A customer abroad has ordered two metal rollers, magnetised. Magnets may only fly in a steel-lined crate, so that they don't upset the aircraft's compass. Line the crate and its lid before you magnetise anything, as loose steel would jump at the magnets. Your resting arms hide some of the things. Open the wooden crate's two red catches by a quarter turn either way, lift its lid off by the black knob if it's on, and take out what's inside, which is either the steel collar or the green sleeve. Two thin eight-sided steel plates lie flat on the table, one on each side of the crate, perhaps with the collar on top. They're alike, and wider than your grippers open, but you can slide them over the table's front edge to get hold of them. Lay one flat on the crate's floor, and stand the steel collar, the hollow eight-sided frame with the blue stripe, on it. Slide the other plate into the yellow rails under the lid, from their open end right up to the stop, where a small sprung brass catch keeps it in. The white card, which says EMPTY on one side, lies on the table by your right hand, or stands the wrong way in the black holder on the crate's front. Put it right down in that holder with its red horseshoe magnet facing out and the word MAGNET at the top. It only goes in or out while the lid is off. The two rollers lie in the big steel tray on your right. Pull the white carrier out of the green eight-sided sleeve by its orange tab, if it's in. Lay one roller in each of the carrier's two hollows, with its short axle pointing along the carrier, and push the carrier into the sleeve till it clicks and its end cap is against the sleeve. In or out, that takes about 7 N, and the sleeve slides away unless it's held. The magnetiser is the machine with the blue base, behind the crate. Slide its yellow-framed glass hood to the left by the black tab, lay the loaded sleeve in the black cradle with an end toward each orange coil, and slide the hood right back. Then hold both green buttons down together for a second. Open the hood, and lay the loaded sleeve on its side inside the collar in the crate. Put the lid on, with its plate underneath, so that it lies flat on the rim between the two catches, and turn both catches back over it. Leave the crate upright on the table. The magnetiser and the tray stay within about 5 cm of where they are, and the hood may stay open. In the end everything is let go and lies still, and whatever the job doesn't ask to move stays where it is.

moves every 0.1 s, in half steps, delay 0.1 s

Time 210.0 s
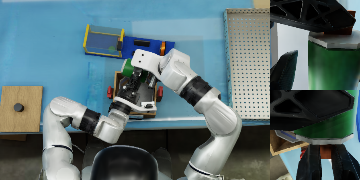C576 R513703311474596508536502593012e547648273 L507698316543500590497600502067e451681282

R504502498 L479508474498510502500e474486499
R504502498 L465510453496520502500e451476495
L456516440492526503500
L459514436490526499500
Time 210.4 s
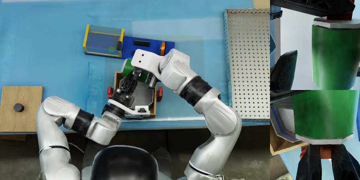C576 R514703311474596508536502593012e547648273 L501698311550499587497600503068e445677281

L458510460481516492495
L456510484470508485495
L456512503462500482492
L458514506458498480495
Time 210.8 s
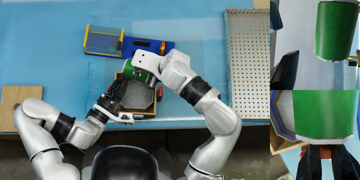C576 R514703311474596507537502593012e547648273 L494697308554502584504600495062e436670278

L459516508456498479492
R500500502 L459514510455498477494
R503504526514496495490 L459514510456496479492
R505506550527492491490 L459514512458494478495
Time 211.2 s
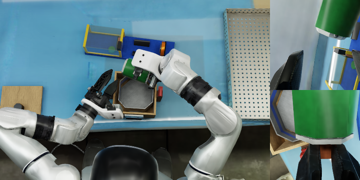C576 R514703311474596508537502593012e547648273 L486696311553514584519594473052e426661270

R507508570537488488490 L455516515458492478493
R508506574539486488490 L456516517458490478495
R506504576539484488490 L456516519458488478492
R508504578541486488490 L456516519458486478494
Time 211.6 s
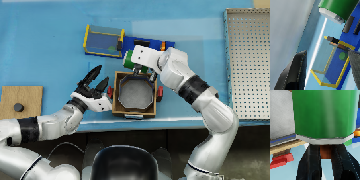C576 R515705323479594527529480594012e546651274 L478697314551527581535581452042e420656261

R508506578541486488490 L454518521458484480491
R508508576539486488490 L452518521460482480493
R505514570537488488490 L450520523460480480491
R507518568535488488490 L450520523460478480494
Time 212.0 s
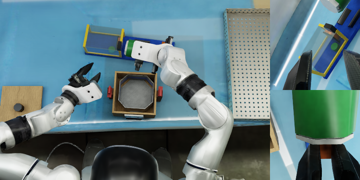C576 R516708333482589543521461590012e544655275 L473698317549537579546566440032e419654257

R506524562533490488490 L450522523460478480492
R506528562531490491490 L450522523460476482494
R504514542521494494490 L448522524460474482491
R505498526514496497490 L446522524460474484494
